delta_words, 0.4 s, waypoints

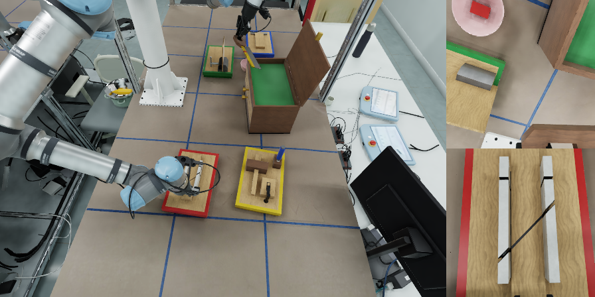R -143 895 395, 4 98 17, 99 -1 -17, 30. L 92 681 1227, -36 93 -12, 29 -1 -96, 26. Camera 1006, 1 82 57, 100 -1 0

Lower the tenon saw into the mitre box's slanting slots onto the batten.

R right 89 up 35 away 125 tipaway 6 cw 24 tipright 11 close 1 L right 0 tipaway 0 close 26
